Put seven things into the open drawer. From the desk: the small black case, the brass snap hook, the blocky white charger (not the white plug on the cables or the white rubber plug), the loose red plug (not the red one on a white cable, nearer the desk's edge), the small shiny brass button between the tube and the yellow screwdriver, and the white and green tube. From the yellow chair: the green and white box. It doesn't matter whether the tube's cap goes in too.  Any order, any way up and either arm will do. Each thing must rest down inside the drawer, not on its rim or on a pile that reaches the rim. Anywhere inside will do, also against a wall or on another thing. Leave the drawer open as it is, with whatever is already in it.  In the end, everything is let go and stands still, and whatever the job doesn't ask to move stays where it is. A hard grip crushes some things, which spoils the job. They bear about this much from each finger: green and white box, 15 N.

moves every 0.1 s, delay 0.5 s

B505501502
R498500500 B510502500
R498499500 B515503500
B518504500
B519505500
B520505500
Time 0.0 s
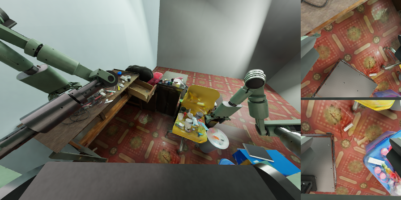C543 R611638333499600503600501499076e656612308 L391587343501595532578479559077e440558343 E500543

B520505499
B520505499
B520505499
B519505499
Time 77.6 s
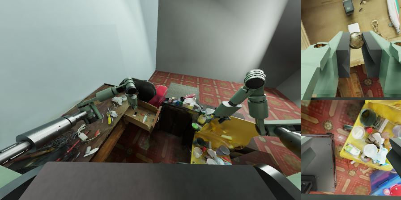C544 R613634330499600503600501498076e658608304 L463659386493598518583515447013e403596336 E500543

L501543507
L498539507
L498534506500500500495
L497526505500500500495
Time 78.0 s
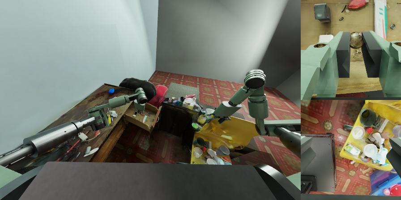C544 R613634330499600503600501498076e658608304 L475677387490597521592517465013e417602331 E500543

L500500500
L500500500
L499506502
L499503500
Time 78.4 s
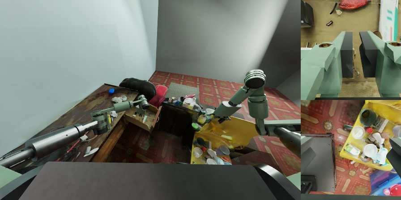C544 R613634330499600503600501498076e658608304 L476695390490597521593517467006e422605327 E500543

hold
hold
L502498499502485498508
L504496498504471497508
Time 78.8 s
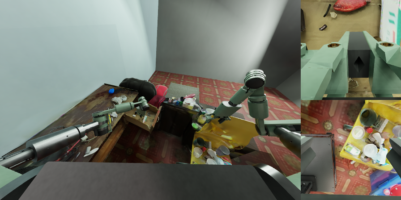C544 R613634330499600503600501498076e658608304 L475698391490597521593517467000e424606325 E500543

L505495497504469497511
L505495497505469496509
L505495497505469496512
L505495497504469496508e514490501
L505495497504469496511e515488502
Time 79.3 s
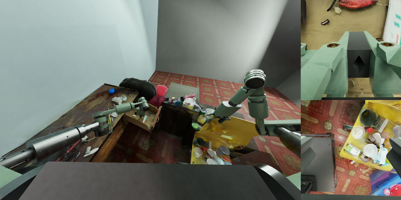C544 R613634330499600503600501498076e658608304 L475699390488597521597516484002e425606325 E500543

L504494498504469497508
L505495498504468496512
L506495498505469496509
L505495497505469497512
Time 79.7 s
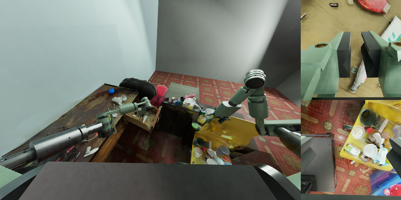C544 R613634330499600503600501498076e658608304 L477697389483596521594509534013e432605323 E500543

L505494497504468496509
L504496499502483498506e508489502
L502499500
hold
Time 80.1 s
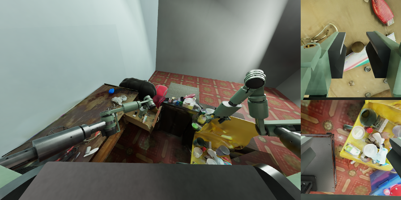C544 R613634330499600503600501498076e658608304 L479695388480596518565500576024e439600323 E500543

hold
hold
R500507500e500507500 L500507500e496509501
R500514500e500514500 L500514500e496516501
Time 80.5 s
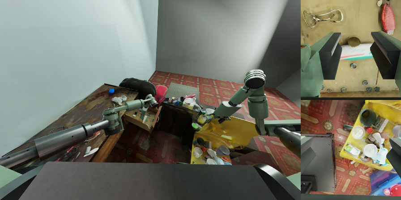C544 R613634330499600503600501498076e658608304 L480693387477596515536494593033e445596322 E500543

R500513500e500512498 L500511501e497513500
R500506500e499506498 L500506500e498506500
R500503500e499503499 L500503500e497504500
R500503500e500503499 L500503500e496506500
R500503500e500503500 L500503500e496507501
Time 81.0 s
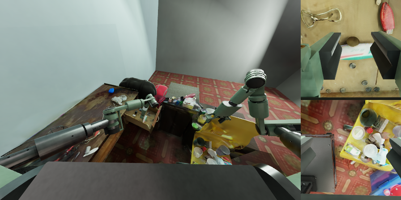C544 R613635330499600504600502498076e658608304 L481693387478596515536494593033e445595322 E500543

R499504500e500503499 L499504500e497505500
R500503500e500502499 L500503500e497504500
R500503500e500503499 L500503500e498505500
R500503500e500503500 L500503500e497506500
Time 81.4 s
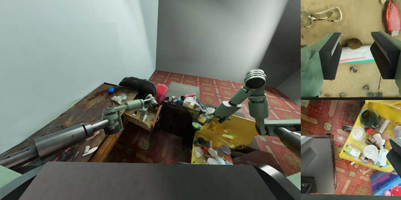C544 R613633333499600504600501499076e658606307 L479692389477596515535494593033e445594324 E500543

R500503500e499503499 L500504499e498505500
R500503500e499503499 L500503500e498504500
R500504500e500503499 L500503500e498505500
R500503500e500503500 L500502500e496506501
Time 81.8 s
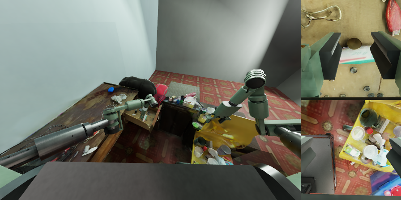C544 R613633333499600503600501499076e658606307 L479692389477596515535494593033e445594324 E500543

R500503500e499503499 L499503500e498505500
R500503500e500503499 L500503500e498504500
R500503500e500503499 L500504500e498504500
R500503500e500503500 L500503500e497506500
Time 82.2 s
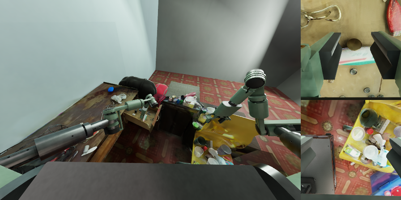C544 R613633333499600503600501499076e658606307 L479692390477596515535494593033e445594324 E500543

R500504500e500503499 L500504500e498505500
R500503500e500503499 L500503500e498504500
Re500502500 Le497504500
Re500501500 Le496504501
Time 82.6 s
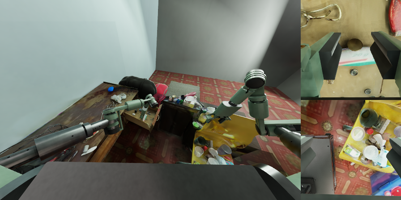C543 R613633332499600503600501498076e658606306 L480692389477596515535494593033e445594324 E500543

Re500501501 Le496504501
Re500501501 Le496505501
Re500501501 Le496505501
hold
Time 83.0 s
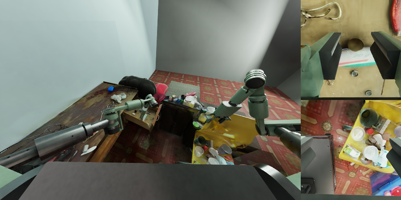C543 R613633332499600503600501498076e658606306 L480692389477596515535494593033e445594324 E500543

hold
hold
hold
hold
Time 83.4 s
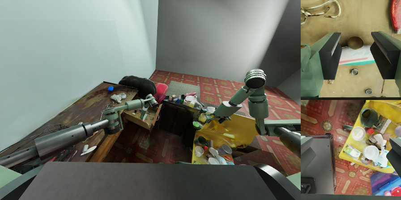C543 R613633332499600503600501498076e658606306 L480691389477596515536494593033e445594324 E500543

hold
L499501500
L499502500
L499503500
L499503500
L499503501e495500504
L499503501e495499504
L498502501e495502503
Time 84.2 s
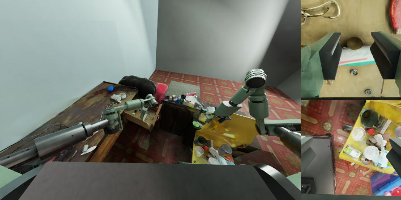C543 R611633330499600503600501498076e655607304 L478692387477596515536494593033e442595323 E500543

L499502500
L499503500
L499503500
L500503500
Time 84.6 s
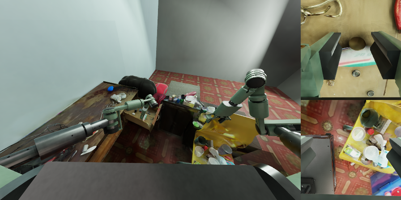C543 R611633330499600503600501498076e655607304 L478693387477596514536494593033e442595323 E500543

L500503500
L500503500e497500503
L500503500e496499503
L500503500
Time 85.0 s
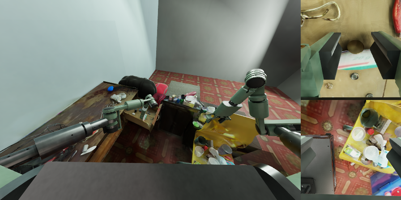C543 R611633330499600503600501498076e655607304 L477694388477596515536494593033e442594323 E500543

L500502500500500500495
L500501500500500500495e495503502
L500500500500500500495e495503502
L500500500500500500493e495503502
